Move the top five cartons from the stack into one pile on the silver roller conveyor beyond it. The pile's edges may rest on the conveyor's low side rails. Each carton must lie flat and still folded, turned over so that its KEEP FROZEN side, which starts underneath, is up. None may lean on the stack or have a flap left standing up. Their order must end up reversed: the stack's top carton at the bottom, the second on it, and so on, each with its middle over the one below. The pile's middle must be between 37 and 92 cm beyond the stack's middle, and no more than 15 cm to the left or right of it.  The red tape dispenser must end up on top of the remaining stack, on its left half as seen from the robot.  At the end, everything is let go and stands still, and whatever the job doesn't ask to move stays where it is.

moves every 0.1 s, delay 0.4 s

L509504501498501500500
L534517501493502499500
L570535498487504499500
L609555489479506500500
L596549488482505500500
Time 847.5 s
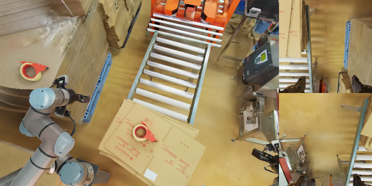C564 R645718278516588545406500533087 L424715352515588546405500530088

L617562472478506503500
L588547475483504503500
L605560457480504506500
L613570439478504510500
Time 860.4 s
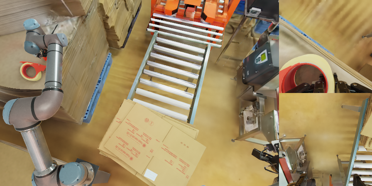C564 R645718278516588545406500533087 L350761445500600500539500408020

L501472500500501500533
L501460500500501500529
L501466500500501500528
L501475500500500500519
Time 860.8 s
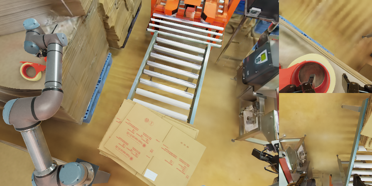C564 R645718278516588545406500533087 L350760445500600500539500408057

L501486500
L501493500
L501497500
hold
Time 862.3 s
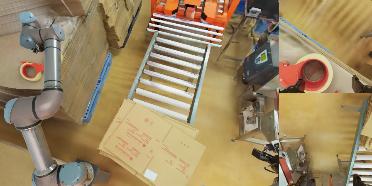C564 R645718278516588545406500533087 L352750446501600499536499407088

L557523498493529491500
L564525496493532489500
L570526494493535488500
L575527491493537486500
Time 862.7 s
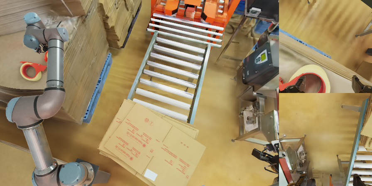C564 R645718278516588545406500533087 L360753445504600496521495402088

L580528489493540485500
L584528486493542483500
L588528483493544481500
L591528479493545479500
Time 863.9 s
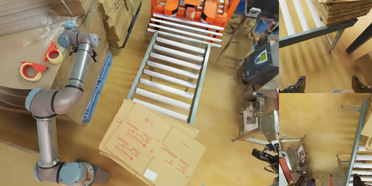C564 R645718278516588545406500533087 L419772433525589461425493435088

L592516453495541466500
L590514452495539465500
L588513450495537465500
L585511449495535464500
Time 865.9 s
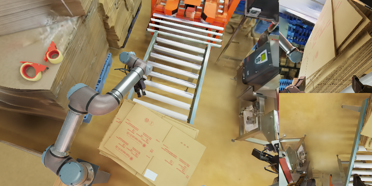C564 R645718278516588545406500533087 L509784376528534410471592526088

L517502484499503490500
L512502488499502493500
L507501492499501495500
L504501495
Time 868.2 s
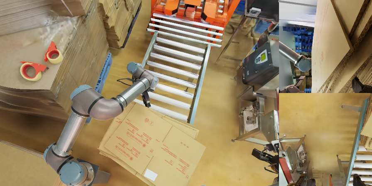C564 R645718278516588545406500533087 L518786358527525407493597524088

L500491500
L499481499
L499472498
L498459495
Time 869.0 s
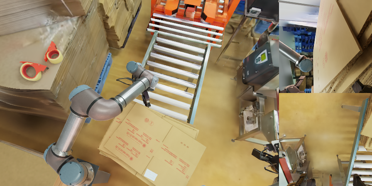C564 R645718278516588545406500533087 L517781357527525407493597524088

L496459492
L498472495
L499482497
L500490499
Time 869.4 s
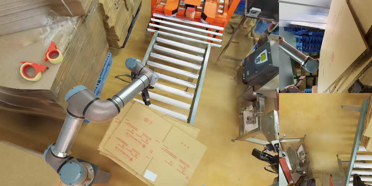C564 R645718278516588545406500533087 L516768355527525407493597524088

L500495500
L500497500
hold
hold
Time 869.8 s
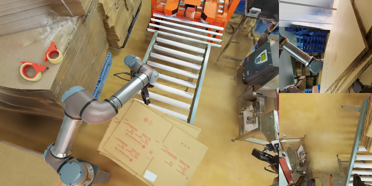C564 R645718278516588545406500533087 L515761353527525407493597524088

hold
hold
hold
R500507500499499502500
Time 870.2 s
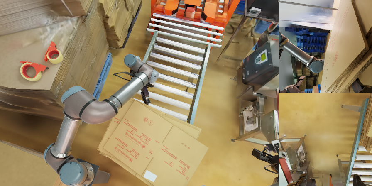C564 R645718278516588545406500533087 L515760353527525407493597524088

R501526500497496506500
R500554500493492514500
R497586497491488523500
R488615493489483532500
R474635488490479541500
R475608488493483534500
R459611484496483540500
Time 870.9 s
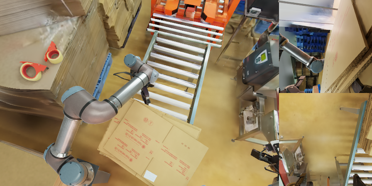C564 R645725278508590542405494529087 L515760353527525407493597524088

R443607479500483545500
R424605476504483552500
R435579480504487542500
R424567480508490545500
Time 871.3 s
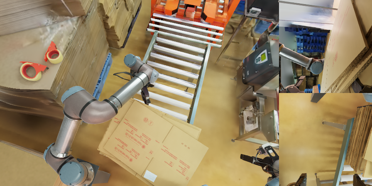C564 R640755276474590534407467516087 L516760353528526407493597525088

R418550481512493547500
R412538483515497549500
R412523486517500549500
R420509490517503545500
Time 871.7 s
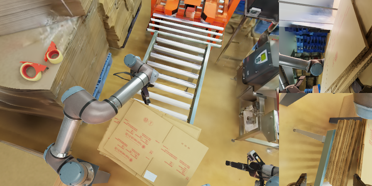C564 R624778271438572530425434503087 L515760353527525407493597525088

R434498494515505538500
R452494497511505528500
R470493499507504518500
R483495500504503510500
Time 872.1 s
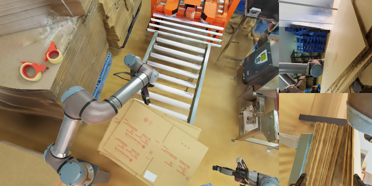C564 R604788268414538535456410490087 L515760353527525407493597524088

R492497500502502505500
R496499500501501503500
hold
hold
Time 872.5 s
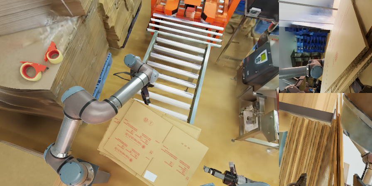C564 R593787267410515541476404483087 L515760353527525407493597524088

hold
hold
hold
hold
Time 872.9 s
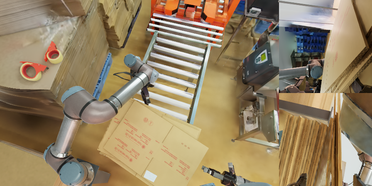C564 R592786267410513542478404482087 L515760353527525407493597524088

hold
R495498506
R481493520500501500500
R461487537501502500500
R440480550501503501500
R424475555501503502500
R419474550501503503500
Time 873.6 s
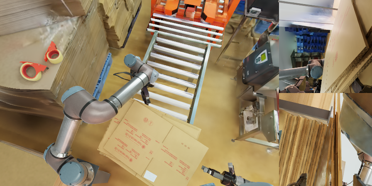C564 R591786268410512542479404482087 L515760353527525407493597524088

R430477538501502503500
R450484524501502502500
R469490513
R483495506
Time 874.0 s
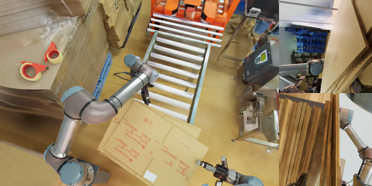C564 R577781281411511544479404482087 L515760353527525407493597524088

R491497503
R496499501
R498499500
hold
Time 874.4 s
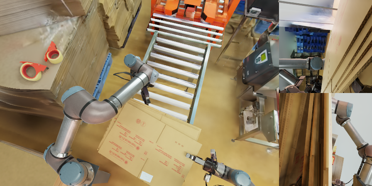C564 R566778287412509546480404482088 L515760353527525407493597524088

hold
hold
R501500499501499500460
R501500499501499500460
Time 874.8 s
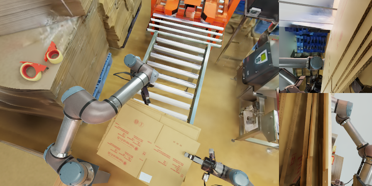C564 R565777287412509546481404481088 L515760353527525407493597524088

R501500500502499501460
R502499500
R501499501502500501460
R501498500502500501460
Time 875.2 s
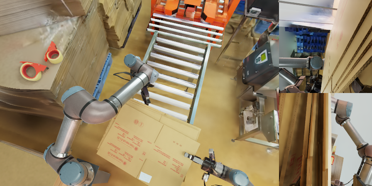C564 R564777287411509546481404481088 L515760353527525407493597524088

R500498500503500501460
R500497500503500501460
R499497500504499501462
R499497500504499501472
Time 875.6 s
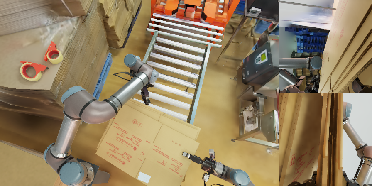C564 R565777287411507545482404479048 L515760353527525407493597524088

R499497500504499501472
R499497499504499501473
R499498499503500501490
R499498499
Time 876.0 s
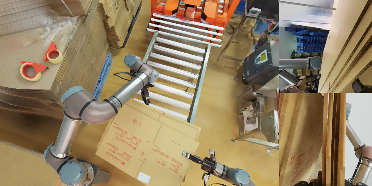C564 R565776287411505545482404476028 L515760353527525407493597524088

hold
hold
hold
L491500512500498498500
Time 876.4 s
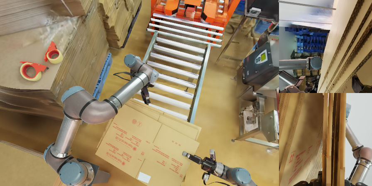C564 R565776287411503545483405473028 L515760353527525407493597524088

L467500540499492493500
L431500576499483485500
L391501606500474478500
L404501591500477481500
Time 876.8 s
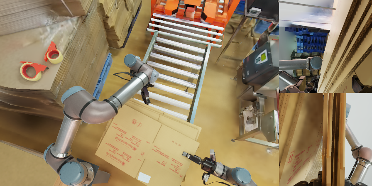C564 R565775287411502545483405472028 L515760353528525407493597524088

L383502595502473479500
L412502567502480485500
L402502565503478484500
L414502552504481486500
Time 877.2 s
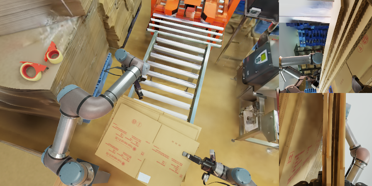C564 R565775287411503545484405473028 L499760373544520412502597523088

L435502537503486490500
L457502524502491493500
L477502513501495496500
L489501506500497498500
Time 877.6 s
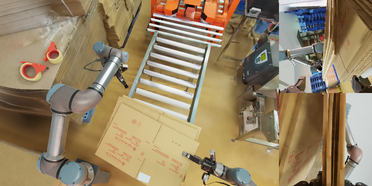C564 R565775287411503545483405473028 L479760389559515421510596525088

L495501503
L498501501
hold
hold
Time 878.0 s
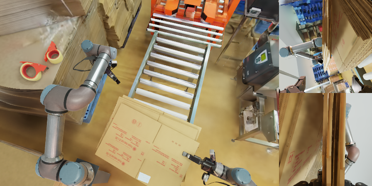C564 R565775287411503545483405473028 L466761396568512427514595528088

hold
hold
hold
hold
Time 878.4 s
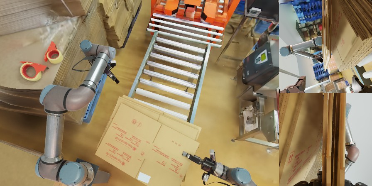C564 R565775287411503545483405473028 L466761397568511428514595528088

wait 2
L501500498
L502502493
L504504484501501500500
L505506473501502501500
L507508460
L507512448501503501500
L506515435501503501500
L505518424501504501500
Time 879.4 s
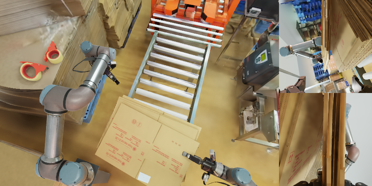C564 R565775287411503545483405473028 L466762394568511428514595528088

L502521415502504501500
L500522408502504501500
L497523404502503501500
L494523403501503501500
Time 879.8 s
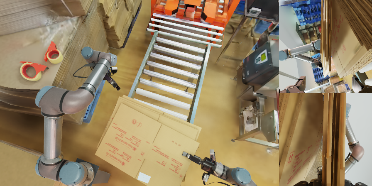C564 R565775287411503545483405473028 L467766381566512426514595528088

L492522407501503501500
L490520416501503501500
L490516429
L492512447
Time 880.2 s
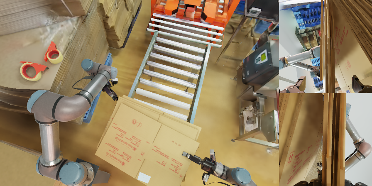C564 R565775287411503545483405473028 L467771359564514424514595529088

L495507466
L497503480
L499501490
L499500496
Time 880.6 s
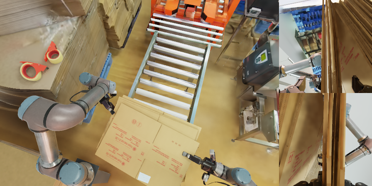C564 R565775287411503545483405473028 L464776342562514423514595529088

hold
hold
hold
L500498500500500500460
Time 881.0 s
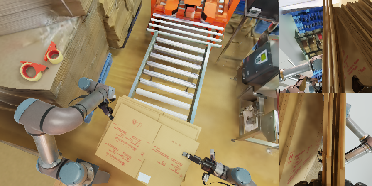C564 R565775287411503545483405473028 L463777335561515422514595529088

L500498500500500500460
L500498500500500500460
R500500500500499501490
L500499500500500500460
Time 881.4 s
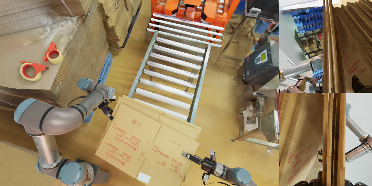C564 R565775287411503545483405473028 L463777335561515422514595529088

L500499500500500500460
L500499500500500500460
L500499501500500500460
L500499501500500500460
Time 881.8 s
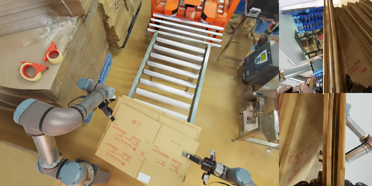C564 R565776287411502545484405473028 L463777335561515422514595529049

L500499501500500500468
L500499500500500500471
L500500500500500500471
L500500500500500500471
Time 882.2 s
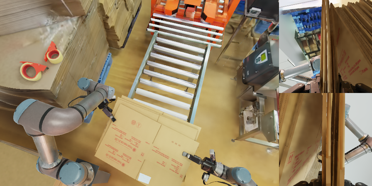C564 R565775287410502544485405473028 L463777335561515422514595529030

R506487519 L506487518
R511475537 L511475537
R513474542501500500490 L513475541
R512478540 L512480539
R510485534 L510486533
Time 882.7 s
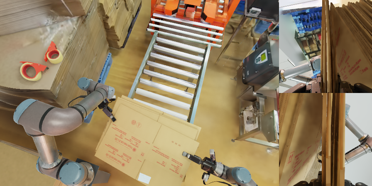C564 R565775287410502544485405473028 L463776335561515422514595529030

R508490529 L508492528
R507493526 L508495526
R507494525 L507496524
R507495524 L507497524
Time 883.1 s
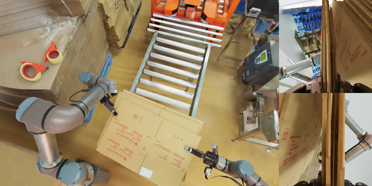C564 R568770296410502544485405472028 L467770345561515422514595529030

R507496523 L507497522
R507496522 L507498522501500500490
R507496522501500500490 L507498522
R507496523 L507498522
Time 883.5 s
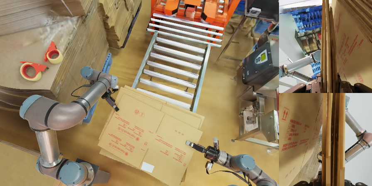C564 R570768303410502544484405472028 L469768351561515422514595529030

R507496523 L507498523
R507496524 L507498523
R507496524501500500490 L507498523501500499490
R507496524 L507498523
